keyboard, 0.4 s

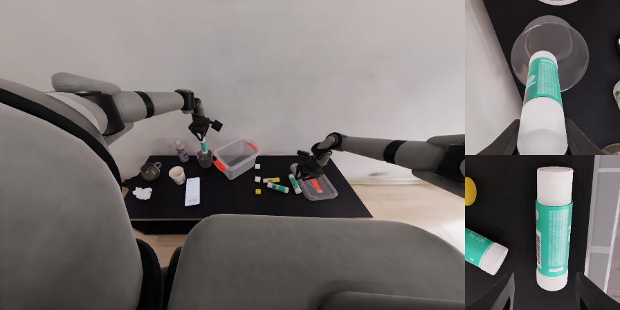R 344 549 370, -21 98 -2, 97 22 7, 39. L -156 421 532, -4 100 1, -25 0 -97, 27. Base. Camera 623, 0 72 70, 100 0 0

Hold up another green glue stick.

R> d2 f18 w7 i1 l1 L> d4 f1 s9 i1 x27
